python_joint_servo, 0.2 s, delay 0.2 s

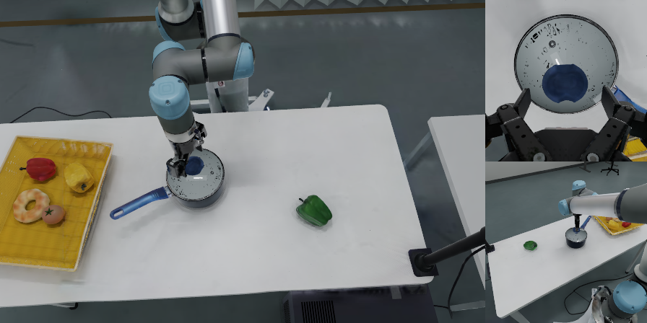R joints 125 -102 -103 -65 90 -55, 521 201 161, 0 0 -100, 100 0 0, 86. Camera 833 543 1022, -39 -22 -89, -46 89 -2
arm.servo_j([2.182, -1.779, -1.803, -1.128, 1.564, -0.962])
arm.gripper.move(0.086)

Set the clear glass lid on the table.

arm.servo_j([2.181, -1.809, -1.841, -1.062, 1.564, -0.963])
